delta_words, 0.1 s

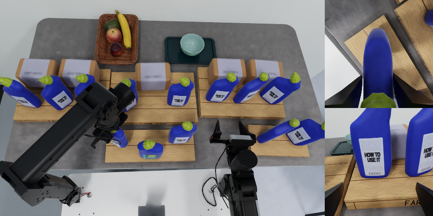R 308 799 257, -1 20 98, 100 8 -1, 88. L -126 723 202, -3 100 0, 52 2 85, 35. Camera 932, 5 93 37, 100 -6 0

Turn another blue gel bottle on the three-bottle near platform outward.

L down 2 near 8 tipaway 1 cw 27 close 35
